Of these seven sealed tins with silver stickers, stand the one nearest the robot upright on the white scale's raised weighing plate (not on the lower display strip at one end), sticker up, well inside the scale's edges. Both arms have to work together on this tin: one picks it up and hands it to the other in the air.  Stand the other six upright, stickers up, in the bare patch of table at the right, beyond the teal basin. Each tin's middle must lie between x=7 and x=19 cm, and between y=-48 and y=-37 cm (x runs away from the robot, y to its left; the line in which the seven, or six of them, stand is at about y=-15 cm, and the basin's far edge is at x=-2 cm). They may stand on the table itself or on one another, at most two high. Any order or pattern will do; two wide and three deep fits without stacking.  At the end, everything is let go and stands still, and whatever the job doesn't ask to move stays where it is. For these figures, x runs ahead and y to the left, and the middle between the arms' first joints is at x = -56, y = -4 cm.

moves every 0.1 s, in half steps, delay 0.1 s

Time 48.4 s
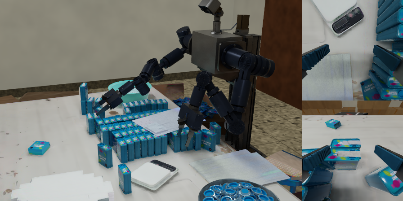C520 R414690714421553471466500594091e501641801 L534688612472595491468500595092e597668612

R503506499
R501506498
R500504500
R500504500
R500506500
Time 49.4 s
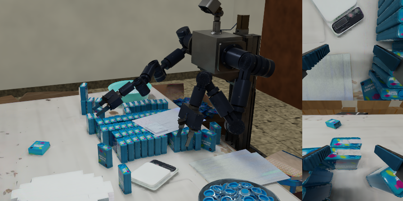C520 R414691714421553471465500594091e503643801 L534688612472595491468500595092e597668612

hold
R499504502
R500504500500500500469
R500500500500500500469
R500500500500500500486
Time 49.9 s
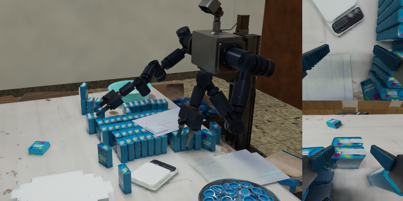C520 R415691713421553470465501594064e503643801 L534688612472595491468500595092e597668612

hold
hold
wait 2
R499490502
R500478500
R503486499500500500531
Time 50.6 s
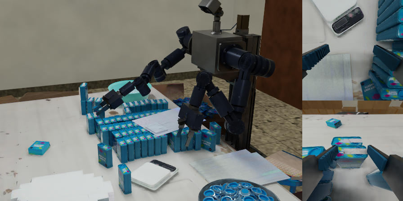C520 R415690714421554471465500594060e503643801 L534688612472595491468500595092e597668612

R505496498500500500531e509512499
R507498498500500500513e511516498
R507500498
R505500498
R505498498
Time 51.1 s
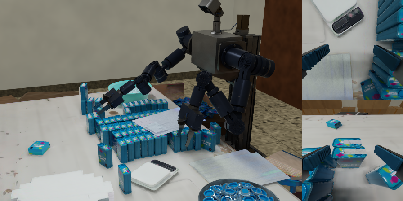C520 R416689714421554471466500594091e504644801 L534688612472595491468500595092e597668612

R504498499
R504500499
R505500498e510512497
R505498498e511512498
R505500498
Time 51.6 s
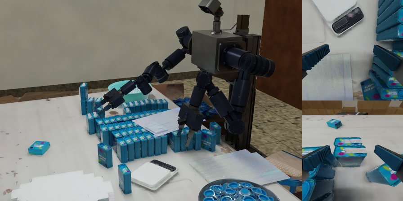C520 R417689714421554471466500594091e505645801 L534688612472595491468500595092e597668612

R504500499
R505498498
R504498499
R504498499
hold
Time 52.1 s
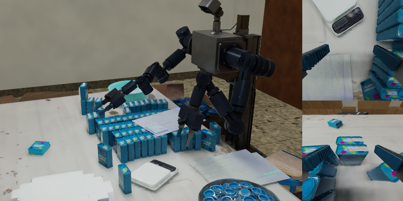C520 R419689713421554471465500594091e505646801 L534688612472595491468500595092e597668612

hold
Re508508496
Re508508496
hold
hold
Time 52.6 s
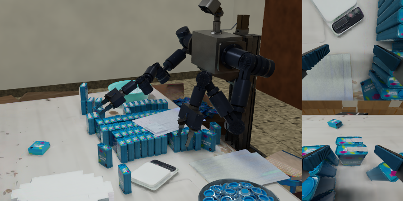C520 R419689713421553471465500594091e506647801 L534688612472595491468500595092e597668612

hold
hold
R501502498
R501504498
R501504498
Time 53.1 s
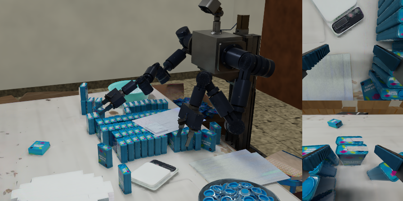C520 R419689713421554471465500594091e506647801 L534688612472595491468500595092e597668612

R501506498
R501506498499502502500
R501504498
R503504497
R501504498
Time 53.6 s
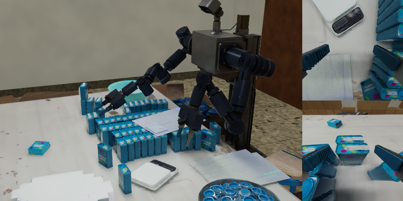C520 R419690713420553471466500594091e507647800 L534688612472595491468500595092e597668612

R498504499
R496504499
R496504499
R498504499
R498504499
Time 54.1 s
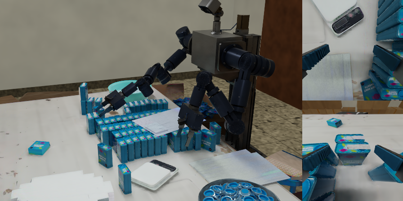C520 R418692713420553471466500594091e508647799 L534688612472595491468500595092e597668612

R498504499e510506495
R499504497e510506495
R499506497
R498504499
R498504499
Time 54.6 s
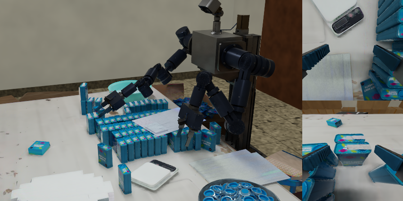C520 R417692713420553471466500594091e509648798 L534688612472595491468500595092e597668612

R497504497
R497504497
R498504499
R498506499
R498506499
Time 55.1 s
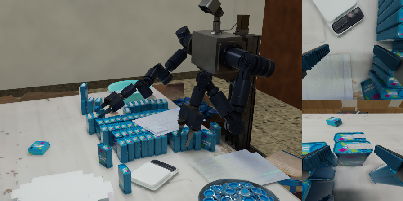C520 R417694712420553472466500594091e510647797 L534688612472595491468500595092e597668612

hold
hold
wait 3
R493508495
R486514493
R486516493
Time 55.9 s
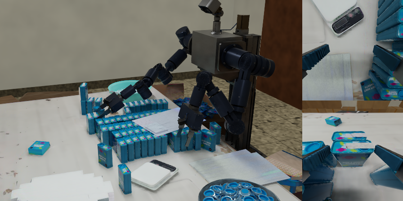C520 R415696712420553472466500594091e511647795 L534688612472595491468500595092e597668612

R486516493
R491508495500500500478
R499500496500500500478
R503500499500500500485
R500500500500500500485
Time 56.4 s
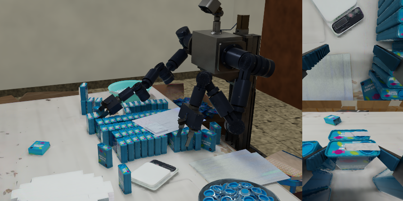C520 R414698710420553471466500594084e512645792 L534688612472595491468500595092e597668612

R500500500498500499485
R500460511
R499418521
R498402525
R496404530
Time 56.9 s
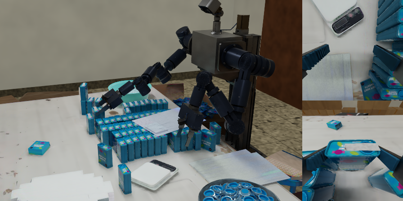C520 R414684713420553471466501594084e506644798 L534688612472595491468500595092e597668612

R496406528
R499404527
R499446515
R498488506
hold
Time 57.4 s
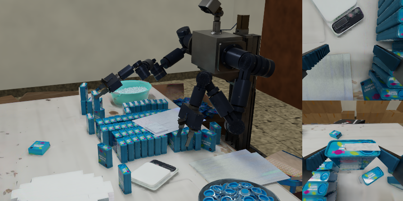C520 R414666718420553471466501594084e499641805 L534688612472595491468500595092e597668612

hold
hold
R486502527500506500490e493500514
R455508595501520498490e477504547
R428514672501536498490e465508585
R422516723500546500490e462508612
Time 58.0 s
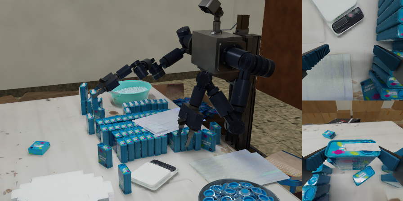C520 R405668737417554483480501598084e496641813 L534688612472595491468500595092e597668612

R436512732502546501490e468502618
R457504701502538501490e480498603
R477502634502526501490e490498569
R491502554502510501490e497498526
R499500510
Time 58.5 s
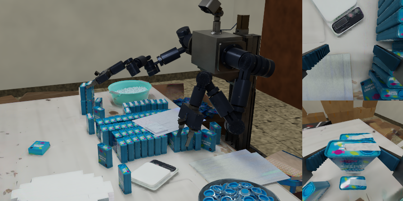C520 R395670779416553508509500600084e491642834 L534688612472595491468500595092e597668612

hold
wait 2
R500508500
R500516500
R500514500
R500512500
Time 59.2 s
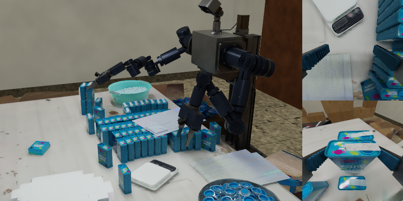C520 R395672779416553507509500600084e491643834 L534688612472595491468500595092e597668612

R500506500498500499514e511516493
R500500500498500499507e508516494
hold
hold
hold
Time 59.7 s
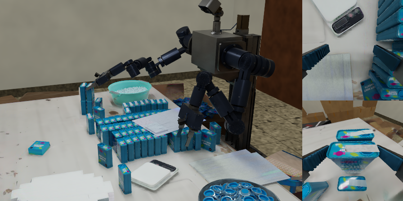C520 R395672779416553507509501600091e492644833 L534688612472595491468500595092e597668612

hold
R500476500
R500450500
R512442483
R527444467
R533448461e505498455
R533446461e507500450
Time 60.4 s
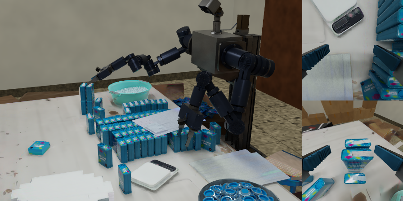C520 R399659774416553507509500600091e490641830 L534688612472595491468500595092e597668612

R519472477
R505496493
hold
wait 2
R498502495501498503500e500500500
R495506479501494503500e501500498
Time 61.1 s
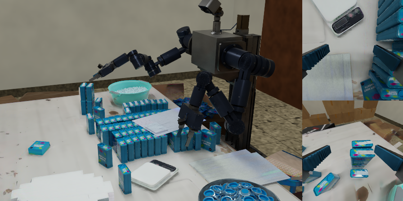C520 R402656770415553506508500600091e491641824 L534688612472595491468500595092e597668612

R491512459501488503500e501500496
R487520440501480504500e501500496
R488528426501474504500e501500498
R490536416501470504500e501498496
R494540409501468504500e502500494
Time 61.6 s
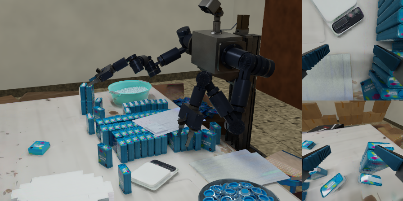C520 R399661753414549489488500599091e492640823 L534688612472595491468500595092e597668612

R501546403501466504500e503498492
R507550405501464504500e503498492
R512552407499462502500e502500494
R520556414500464500500e503500492
R526552420499466502500e503500492
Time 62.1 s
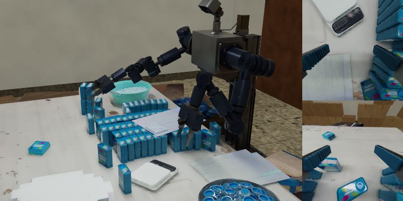C520 R401675727421547461455499590091e492640821 L534688612472595491468500595092e597668612

R528550434500470500500e503500492
R528546444499472497500e502500494
R528540453498474499500e501502496
R525530465498480499500e501502496
R519522477499486497500e501502496
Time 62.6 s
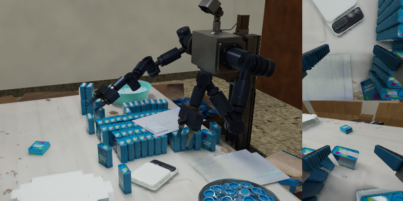C520 R409686713433546442434499575091e492640820 L534688612472595491468500595092e597668612

R511512487500492500500e501500498
R504506495e501500498
hold
hold
hold
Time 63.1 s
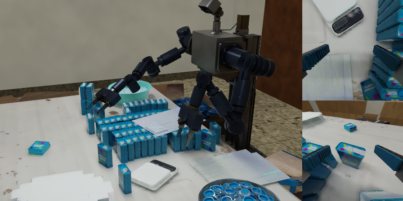C520 R410688712435547440432500573091e493641819 L534688612472595491468500595092e597668612

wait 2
R501502498
R501504496
R501504496
R501504496
R501504496e510516495
R503504497500498500500e512518496
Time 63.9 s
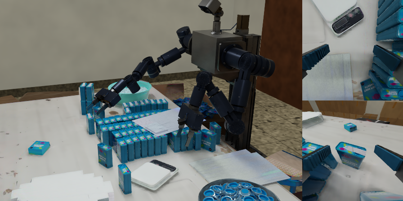C520 R410689711435547440432500573091e494642818 L534688612472595491468500595092e597668612

R503506497
R501506496
R501504496
R503504497
R501504496
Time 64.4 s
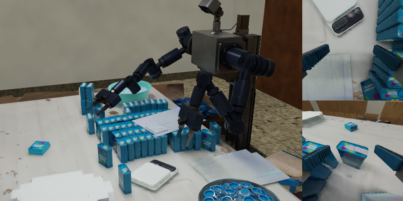C520 R411690710436547440431500573091e495644818 L534688612472595491468500595092e597668612

hold
Re507508498
Re506510500
hold
hold
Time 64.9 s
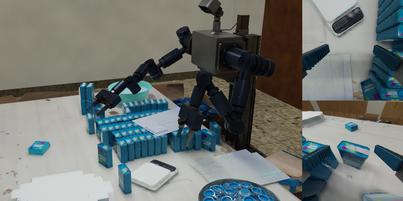C520 R411690710436547439431500573091e496644817 L534688612472595491468500595092e597668612

hold
hold
R500502500
R498504499
R498504499
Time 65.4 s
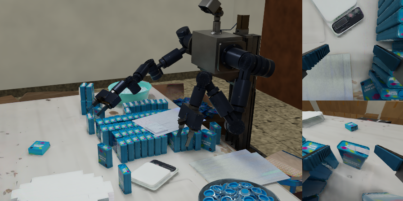C520 R410691710436547440432500573091e496645816 L534688612472595491468500595092e597668612

R499504497
R499504497
R499504497
R498504499
R499504497
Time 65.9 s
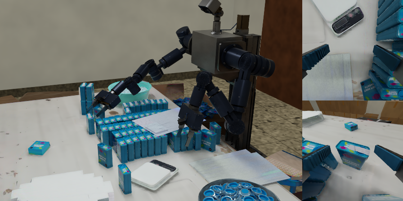C520 R410692709436547439431500573091e497645815 L534688612472595491468500595092e597668612

R497504497
R499504497e510510491
R499504497e512512491
R499506497
R499504497
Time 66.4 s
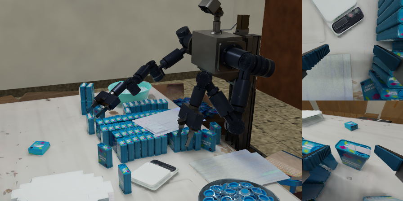C520 R409693709436547439432500573091e498646813 L534688612472595491468500595092e597668612

R499504497
R499504497
R499504497
R498504499
R498504499
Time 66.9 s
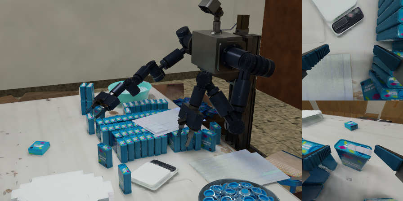C520 R409693708436547439431500573091e499646812 L534688612472595491468500595092e597668612

R496504499
R497504497
R499504497
R499504497
R499504497
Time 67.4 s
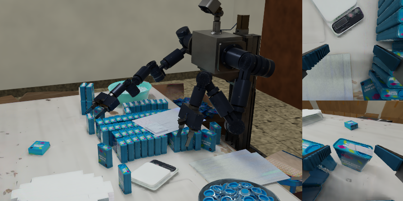C520 R408695708436547440431499573091e500646810 L534688612472595491468500595092e597668612

R499504497e510508489
R498504499e510508489
R501506496
R499506497
R499504497
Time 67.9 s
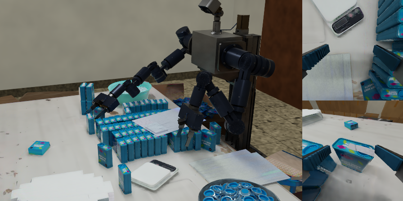C520 R408696707436547439432500573091e502647808 L534688612472595491468500595092e597668612

R499504497
R499504497
R498504499
R499504497
R499504497
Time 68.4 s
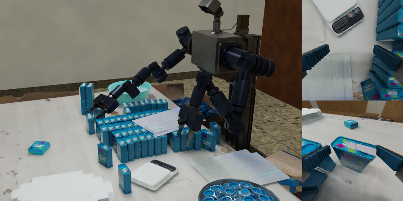C520 R407697707436547440431499573091e503647806 L534688612472595491468500595092e597668612

R499504497
R499504497
R499504497
R499504497
R499504497
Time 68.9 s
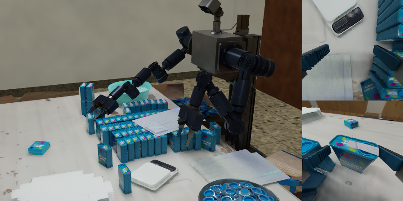C520 R407698706436547440431499573091e504646804 L534688612472595491468500595092e597668612

R499506497
hold
hold
hold
hold
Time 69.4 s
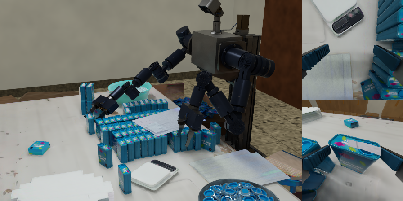C520 R407699706436547440431499573091e504646802 L534688612472595491468500595092e597668612

R498498499500502500500
R498494499500504500500
R501496498500504500478
R500498500500502500478
R501500498500500500484
R499500502500500500483
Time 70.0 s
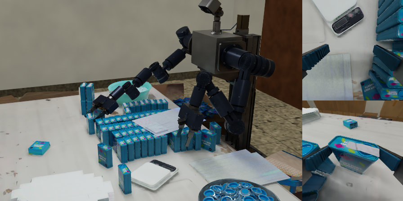C520 R407698706434547441433500574086e504646804 L534688612472595491468500595092e597668612

R500500500500500500483
R516458514
R531416532
R529404551
R532406546
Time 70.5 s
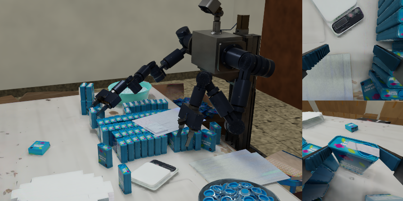C520 R413684710435547441433500574086e498646816 L534688612472595491468500595092e597668612

R534404542
R531404543
R517446523e494500521
R502488507e504508499
hold
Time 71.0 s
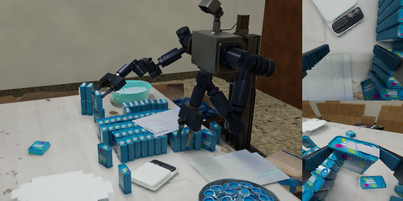C520 R418666718434547441433500574086e493644828 L534688612472595491468500595092e597668612

hold
hold
R495502513501502498490e497498508
R486506546503512499490e493494525
R475510589505524498490e489490547
R470512625505532498490e487486566
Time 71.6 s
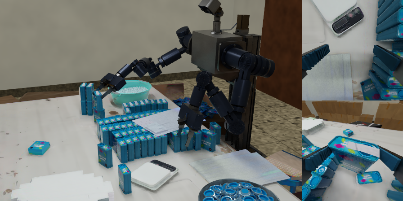C520 R415669731429550450443500582086e492643836 L534688612472595491468500595092e597668612

R469510651504538499490e488482581
R474508661502542501490e492480582
R481504661499542504490e497480580
R487500648500538506490e502480573
R497496616501528504490e504484554
